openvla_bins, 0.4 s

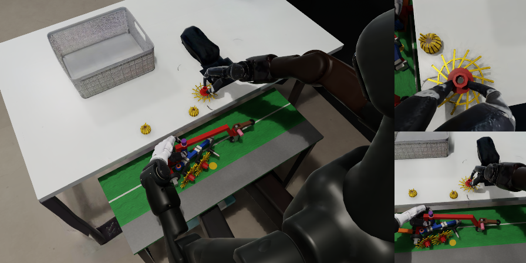R 32 -154 1103, -46 63 63, -38 -77 50, 18, tips 0 91 166, -1 130 182, -14 93 121, -32 100 124, -51 106 119. L -42 63 1047, 67 18 72, -33 -79 51, 19, tips -3 103 162, -4 147 168, 12 111 112, 28 109 113, 48 110 110. Camera 882, 0 -55 -84

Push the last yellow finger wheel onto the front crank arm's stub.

136 129 71 166 115 61 0 128 128 128 128 128 128 128 128 128 128 128 128 128 128 128 128 128 128 128 128 128 0 128 128 128 128 128 128 128 128 128 128 128 128 128 128 128
